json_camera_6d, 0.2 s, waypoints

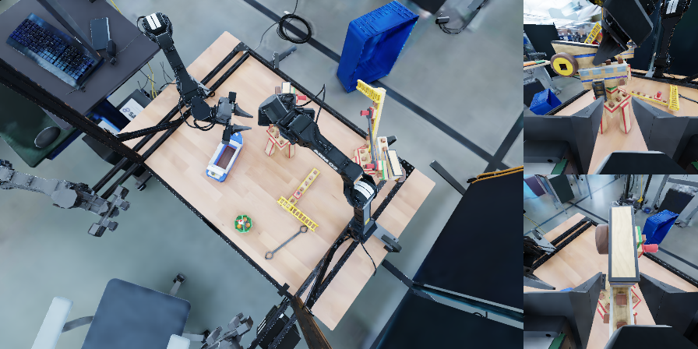R 82 -227 934, 1 -51 86, 100 2 0, 49. L -47 -193 964, 97 15 19, -11 98 -18, 39. Camera 1109, 0 -24 -97
{"right": {"position": [0.082, -0.227, 0.934], "rotation": [0.016, -0.858, -0.513, 1.000, 0.021, -0.003], "gripper": 0.049}, "left": {"position": [-0.047, -0.193, 0.964], "rotation": [0.207, -0.154, -0.966, -0.112, 0.977, -0.180], "gripper": 0.039}}

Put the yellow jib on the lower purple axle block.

{"right": {"position": [0.085, -0.207, 0.906], "rotation": [0.024, -0.856, -0.516, 1.000, 0.031, -0.004], "gripper": 0.049}, "left": {"position": [-0.026, -0.171, 0.968], "rotation": [0.120, -0.196, -0.973, -0.083, 0.975, -0.207], "gripper": 0.039}}
